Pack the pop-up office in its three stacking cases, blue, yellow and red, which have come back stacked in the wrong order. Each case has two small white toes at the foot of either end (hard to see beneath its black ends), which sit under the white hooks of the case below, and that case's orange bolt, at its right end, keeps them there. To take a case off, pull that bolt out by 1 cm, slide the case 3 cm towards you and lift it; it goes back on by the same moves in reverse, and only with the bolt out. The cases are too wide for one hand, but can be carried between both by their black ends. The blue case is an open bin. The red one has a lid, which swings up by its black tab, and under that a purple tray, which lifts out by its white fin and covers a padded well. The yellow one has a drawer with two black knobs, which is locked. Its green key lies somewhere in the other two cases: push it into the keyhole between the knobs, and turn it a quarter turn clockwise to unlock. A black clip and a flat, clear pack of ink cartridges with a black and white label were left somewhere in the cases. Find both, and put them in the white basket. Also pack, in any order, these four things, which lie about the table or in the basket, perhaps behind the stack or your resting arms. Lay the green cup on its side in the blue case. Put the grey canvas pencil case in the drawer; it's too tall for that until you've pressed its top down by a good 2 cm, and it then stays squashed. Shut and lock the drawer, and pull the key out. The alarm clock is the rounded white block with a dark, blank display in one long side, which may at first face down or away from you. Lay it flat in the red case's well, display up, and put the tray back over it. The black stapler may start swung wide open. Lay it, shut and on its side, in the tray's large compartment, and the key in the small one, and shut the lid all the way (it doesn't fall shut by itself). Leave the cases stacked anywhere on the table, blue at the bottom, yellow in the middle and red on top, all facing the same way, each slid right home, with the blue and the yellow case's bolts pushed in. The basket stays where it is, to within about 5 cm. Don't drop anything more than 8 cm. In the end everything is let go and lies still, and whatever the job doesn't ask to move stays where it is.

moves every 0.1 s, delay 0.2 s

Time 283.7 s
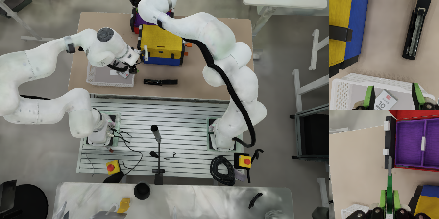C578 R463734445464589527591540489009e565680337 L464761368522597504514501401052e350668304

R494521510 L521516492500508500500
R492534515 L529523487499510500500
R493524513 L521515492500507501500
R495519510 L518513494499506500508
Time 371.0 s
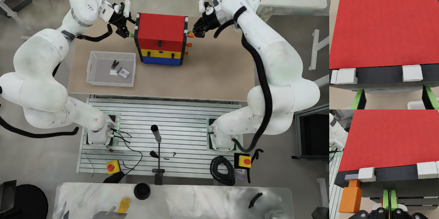C578 R532727402422562489508526596001e601654294 L463728409567574495493500400077e391654298

R495500501 L505500500
R493500501 L505499500
R492500502 L507499501
R491500504 L508499502
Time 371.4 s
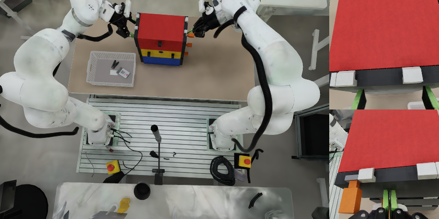C578 R531727402422562490508526596001e601654294 L464728409567574495492500400077e392654298

R492499506 L508499505
R492499508 L508498507
R492498508 L509498506
R492498507 L509497505
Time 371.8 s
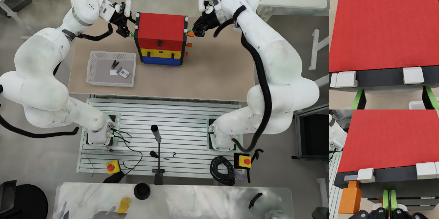C578 R532727404423563490508525596001e600654295 L464728411566575495492500400077e392654299

R492498504 L508497502
R492498503 L508497501
R493499501 L507498500
R495499501 L506498500
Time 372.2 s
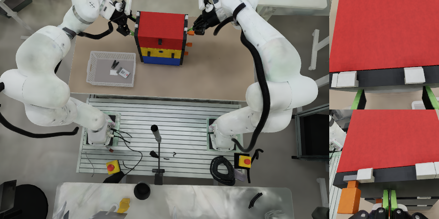C578 R532727405423563490508526596001e600654297 L464728412566575495493500400077e393654301

R497499501 L503498500
R500498501 L501498500
L501498500
hold
hold
